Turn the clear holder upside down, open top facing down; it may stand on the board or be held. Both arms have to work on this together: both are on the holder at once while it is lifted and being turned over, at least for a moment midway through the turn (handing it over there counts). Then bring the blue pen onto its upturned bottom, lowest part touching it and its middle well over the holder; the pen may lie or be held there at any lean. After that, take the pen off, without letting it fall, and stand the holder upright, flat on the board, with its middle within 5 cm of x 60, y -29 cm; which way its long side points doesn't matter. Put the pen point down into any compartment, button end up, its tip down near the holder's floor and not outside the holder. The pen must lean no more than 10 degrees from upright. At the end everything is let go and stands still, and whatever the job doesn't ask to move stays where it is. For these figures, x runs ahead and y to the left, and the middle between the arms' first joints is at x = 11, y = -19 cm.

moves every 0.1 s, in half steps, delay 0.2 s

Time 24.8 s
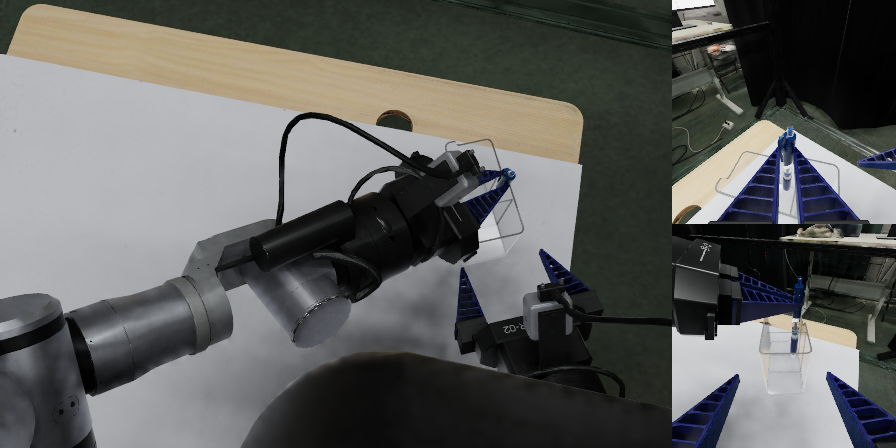C572 R545718310479530593597498523091e589650204 L546708330583527548549505413015e440651266

hold
hold
hold
hold
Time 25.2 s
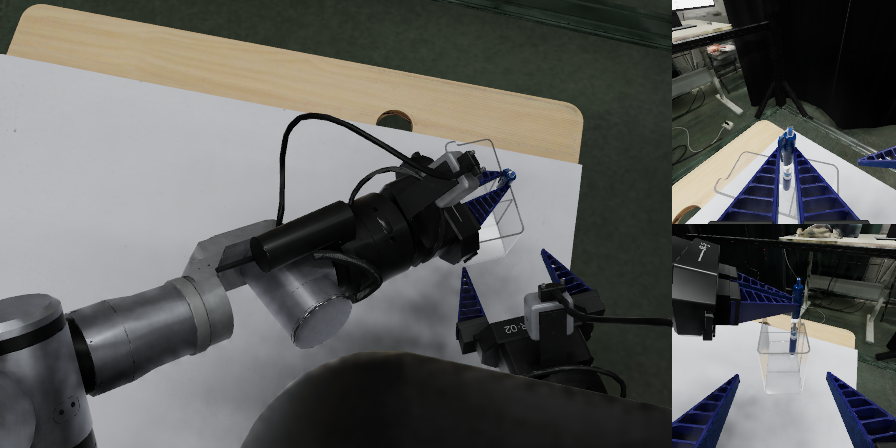C572 R545718310479530593597498523091e589650203 L546708330583527548549505413015e440652265

hold
L500504498500498500490
L502506496500496500490
L504510496
L502510498500496500490
L500510500
L500510500
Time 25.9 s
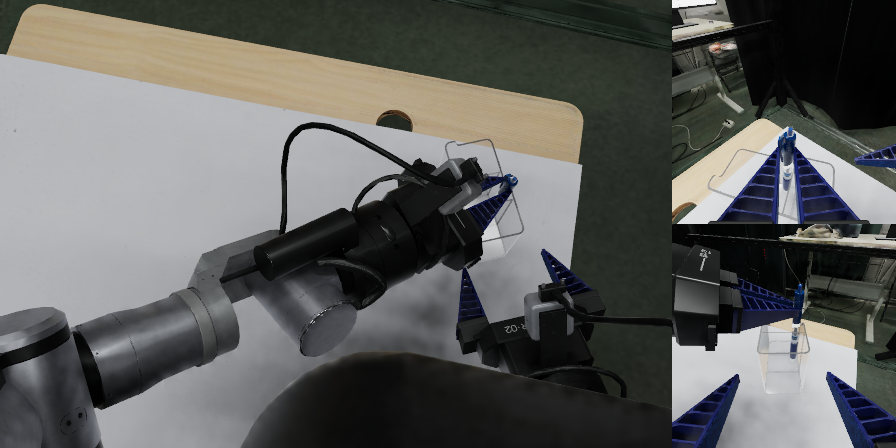C572 R545718310479530593597498523091e589650203 L547709329582527549550505414015e441653263

L498508500
hold
L500500500500500500531
L500500502500500500531
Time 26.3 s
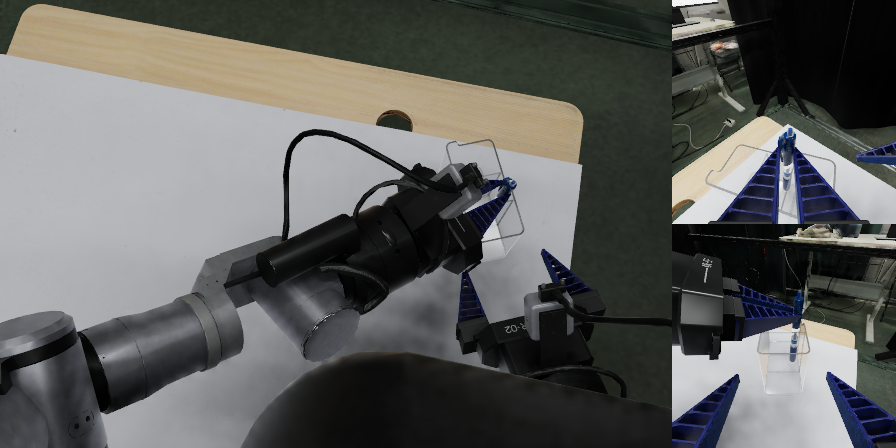C572 R545718310479530593597498523091e589650203 L547711329582528550551505414015e443653263

L500500502500500500524
L500500500500500500506
hold
hold
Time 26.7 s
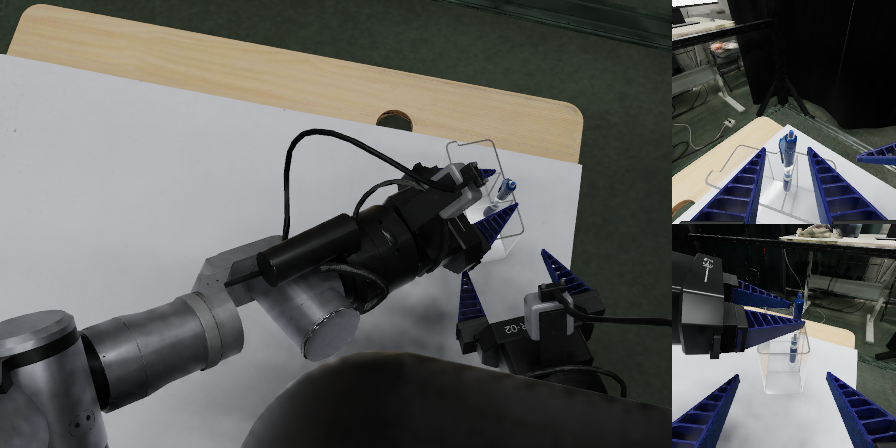C572 R545718310479530593597498523091e589650203 L547711329582528550551505414044e442653263

L492496495
L479492487
L457480479
L446466471
L446456471
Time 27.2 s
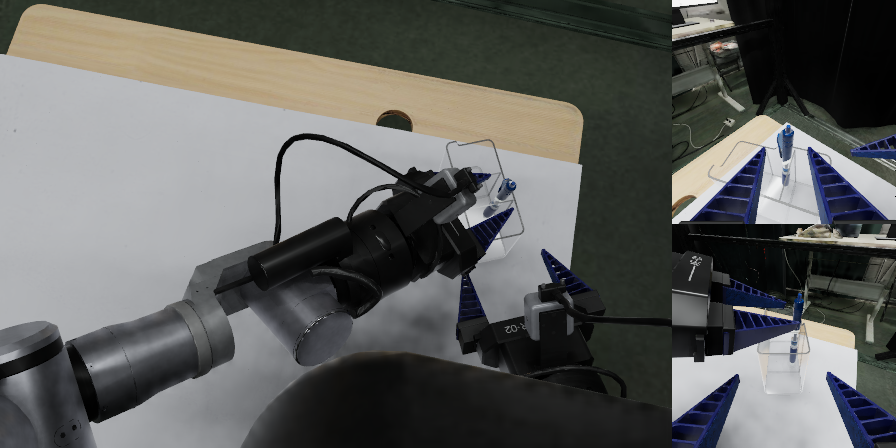C572 R545718310479530593597498523091e589650203 L544710326582528550551505414045e439654259

L452452475
L467464484
L477476491
L490488497
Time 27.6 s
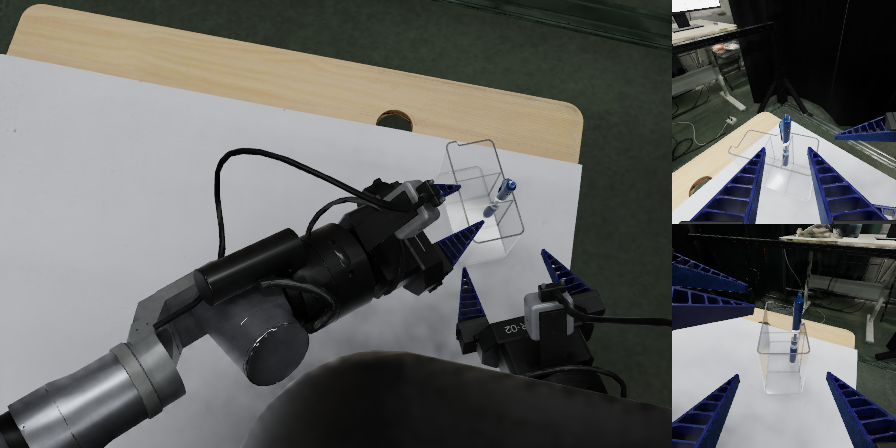C572 R545718310479530593597498523091e589650203 L535702321582528550551504414045e428657248

L494496500
hold
hold
hold
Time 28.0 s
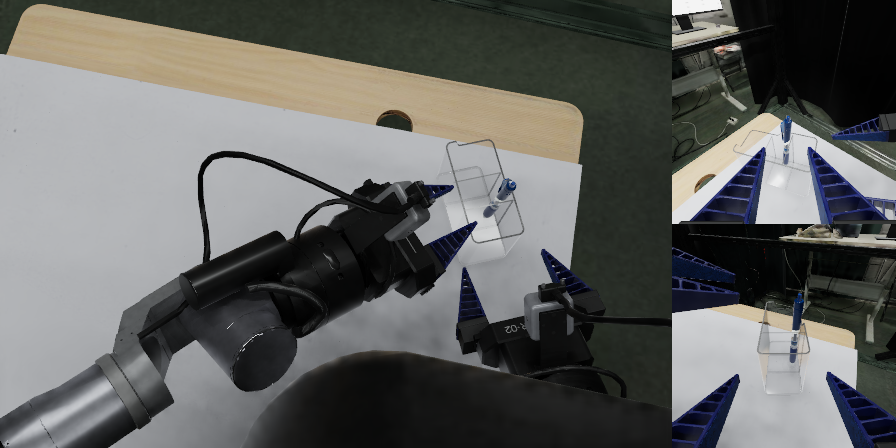C572 R545718310479530593597498523091e589650203 L533700320582527550551504414045e426658245

hold
hold
hold
hold
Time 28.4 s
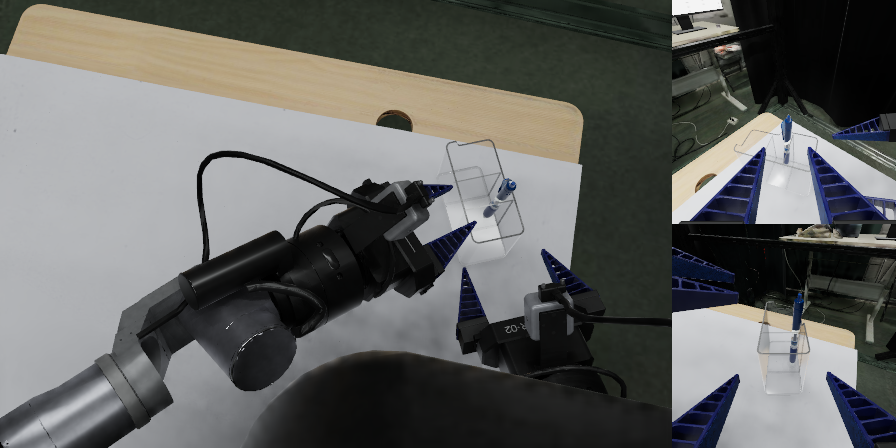C572 R545718310479530593597498523091e589650203 L533700320582528550551504414045e426658245

hold
hold
hold
hold
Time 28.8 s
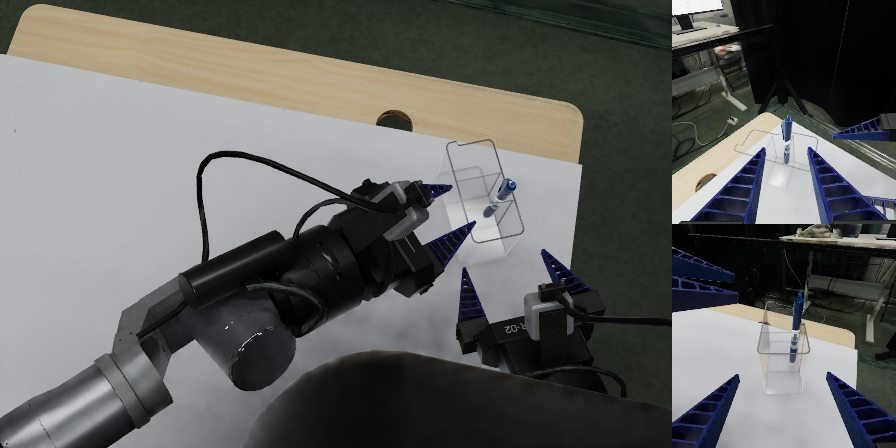C572 R545718310479530593597498523091e589650203 L533700320582528550551504414045e426658245

hold
hold
hold
hold
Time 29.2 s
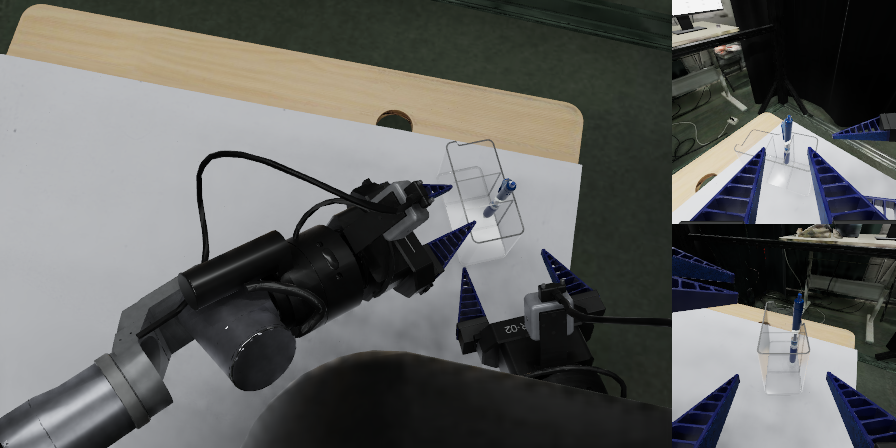C572 R545718310479530593597498523091e589650203 L533700320582528550551504414045e426658245

done
